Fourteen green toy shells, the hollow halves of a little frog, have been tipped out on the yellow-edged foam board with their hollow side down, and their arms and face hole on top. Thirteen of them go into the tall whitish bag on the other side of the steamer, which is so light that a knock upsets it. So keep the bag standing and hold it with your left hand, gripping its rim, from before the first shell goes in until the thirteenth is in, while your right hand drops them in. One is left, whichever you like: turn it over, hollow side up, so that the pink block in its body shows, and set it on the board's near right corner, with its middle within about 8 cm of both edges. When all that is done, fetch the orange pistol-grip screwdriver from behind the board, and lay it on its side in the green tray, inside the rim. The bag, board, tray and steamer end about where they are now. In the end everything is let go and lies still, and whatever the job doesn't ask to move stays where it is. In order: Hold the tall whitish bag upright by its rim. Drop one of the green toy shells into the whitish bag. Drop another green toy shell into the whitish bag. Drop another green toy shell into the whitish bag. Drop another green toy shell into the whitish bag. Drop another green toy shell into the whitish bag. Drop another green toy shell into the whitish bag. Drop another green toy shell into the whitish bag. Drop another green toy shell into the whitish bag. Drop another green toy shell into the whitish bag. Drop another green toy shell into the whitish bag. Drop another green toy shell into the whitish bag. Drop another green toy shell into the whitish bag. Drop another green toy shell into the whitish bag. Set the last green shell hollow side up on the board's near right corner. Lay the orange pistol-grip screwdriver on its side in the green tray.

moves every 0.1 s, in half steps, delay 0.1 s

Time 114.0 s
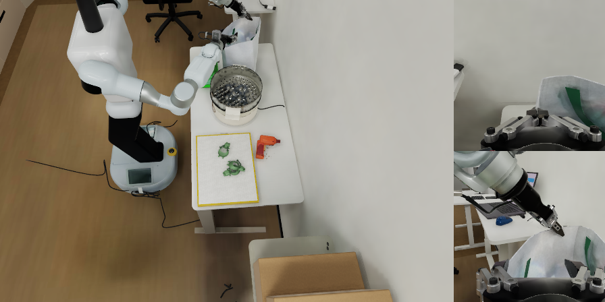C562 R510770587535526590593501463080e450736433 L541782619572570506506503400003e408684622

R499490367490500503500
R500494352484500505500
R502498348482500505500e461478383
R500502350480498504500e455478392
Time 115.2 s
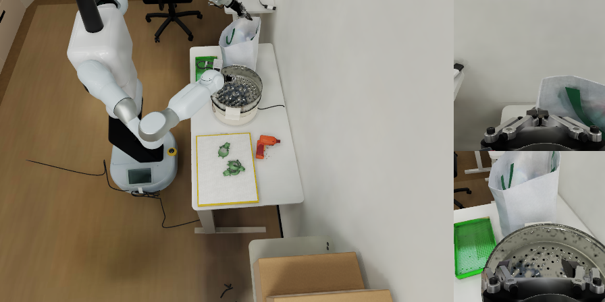C562 R504779507523567571596499470075e430715384 L541782619572570506506503400003e408684622

R499538363473500506500
R499544363473500508500
R499548363471498508500e476464478
R499554367473498508500e479470484
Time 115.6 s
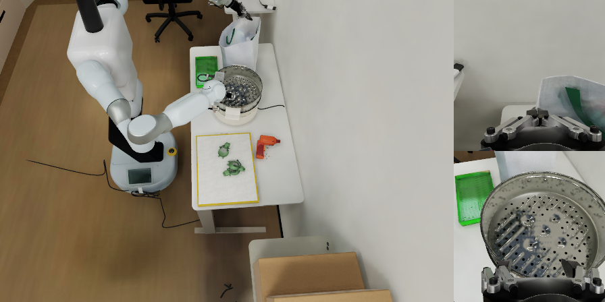C562 R502788481517581557597498474075e424710378 L541782619572570506506503400003e408684622

R498556371475498506500
R496564375475500506500
R494572379477500506500
R493582387479498506500
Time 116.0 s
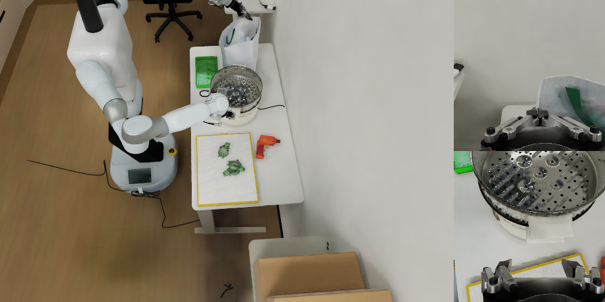C562 R500803452511591539597498477075e420707375 L541782619572570506506503400003e408684622

R491590389479500506500
R488602403483500507500
R489608415485498507500
R489594439490500505500
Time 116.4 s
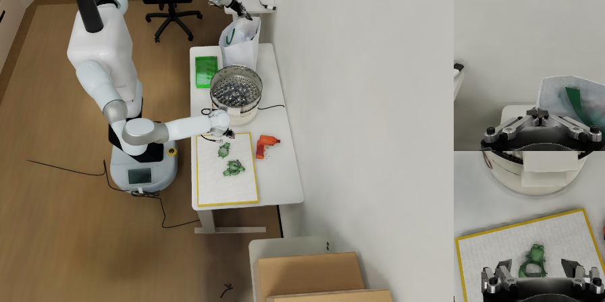C562 R499822432508596528598498478075e420709375 L541782619572570506506503400003e408684622

R491574465
R495540486
R495518494
hold
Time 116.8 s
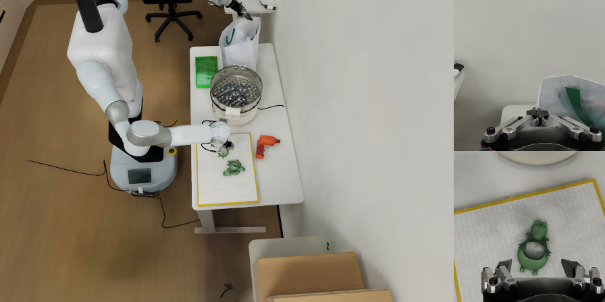C562 R498831427507596526598499478075e422712376 L541782619572570506506503400003e408684622

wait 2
R496526502
R494550502
R491562507
R493562511
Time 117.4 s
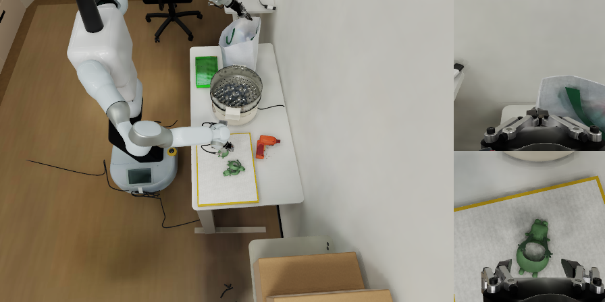C562 R498839428507596526598499478075e423715377 L541782619572570506506503400003e408684622

R497548514
R497534510
R500518506500500500460
R498508502500500500460
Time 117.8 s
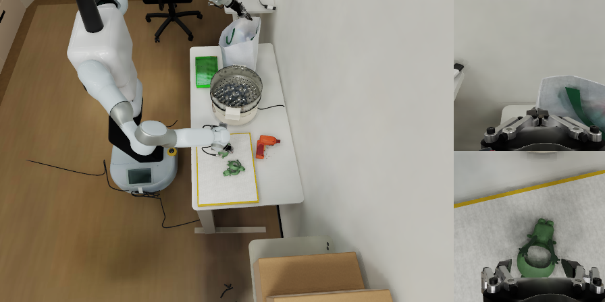C562 R498845430507596526598499478070e426718380 L541782619572570506506503400003e408684622

R500502500502500500460
R500500500502500500460
R498476500500500502460
R498452500500500502460
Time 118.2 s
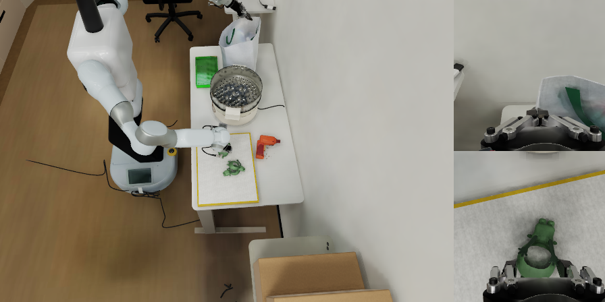C562 R497845430506596526598500478058e425717379 L541782619572570506506503400003e408684622

R505414506
R505392510
R509394519e472470476
R509408519e477478482
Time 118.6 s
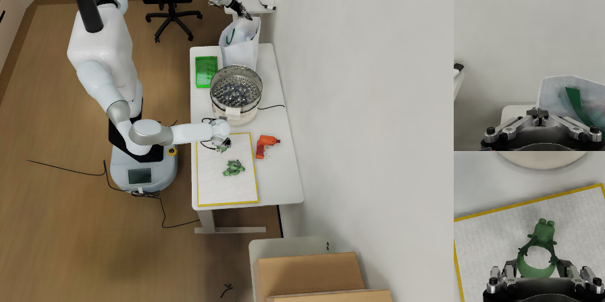C562 R497827432505596526598501478058e422712377 L541782619572570506506503400003e408684622

R503448512
R504480502
R500496498
hold
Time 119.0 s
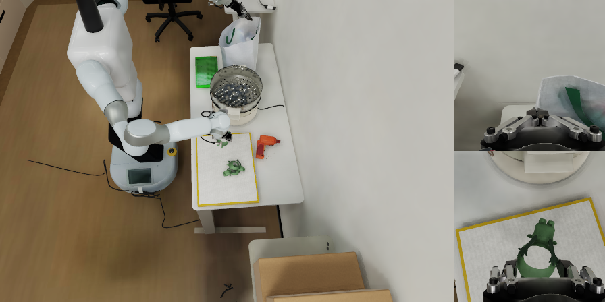C562 R498821434506596527598500478058e420710375 L541782619572570506506503400003e408684622

hold
R500466506
R499434512502500498490
R509400537508500495490
R512384555513502493490
R514384581519502491490
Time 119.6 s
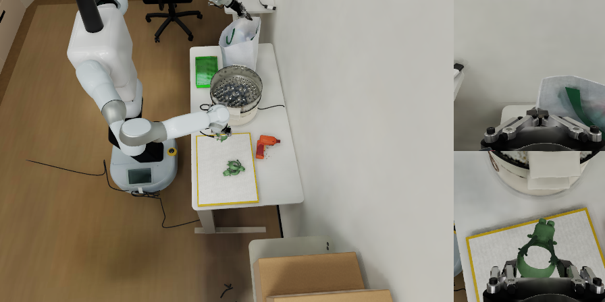C562 R497808438507595529597500478058e418706373 L541782619572570506506503400003e408684622

R512394595521502492490
R514412605521502492490
R513420615523502492490
R510432623525502492490
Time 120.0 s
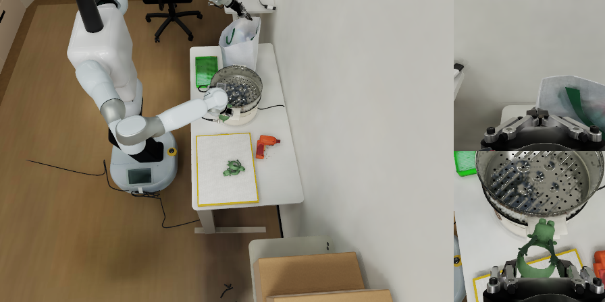C562 R500785461513589545597498474058e419704374 L541782619572570506506503400003e408684622

R508442625525502492490
R506454627525500492490
R506458631527500492490
R503464635529500494490e536508529
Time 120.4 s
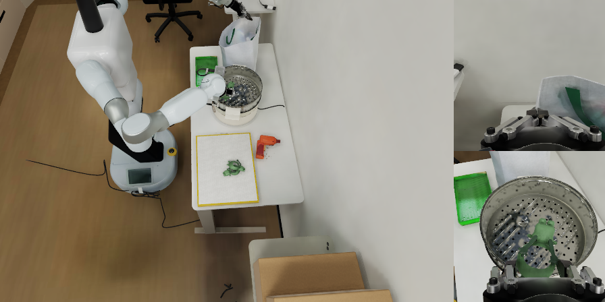C562 R503775482520579558596497471058e423706377 L541782619572570506506503400003e408684622

R501468637529500494490e539506535
R503474635525502492490
R503476637527502492490
R499484642527500494490
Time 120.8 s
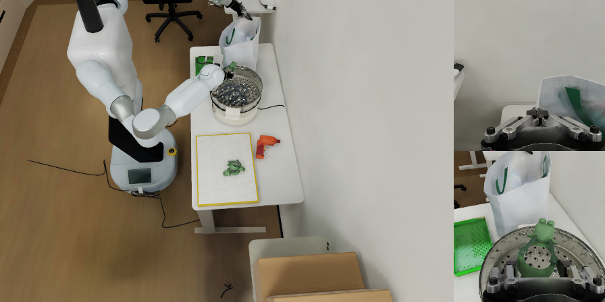C562 R506767509527565571594497467058e430709384 L541782619572570506506503400003e408684622

R499490640527500494490
R501492643527500494490
R503496641527502494490
R502500645524500496490
